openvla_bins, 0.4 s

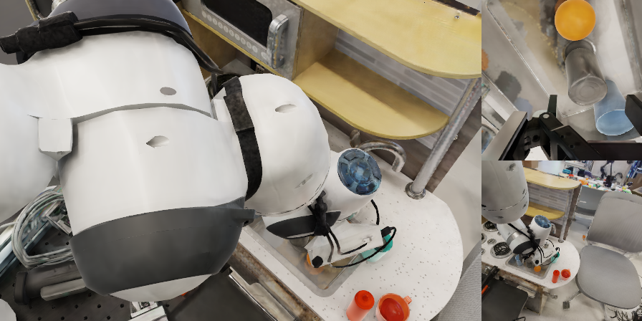R 127 128 940, -11 35 93, -94 27 -22, 71. Camera 856, 0 -58 -82

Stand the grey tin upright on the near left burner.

128 134 136 128 128 128 203
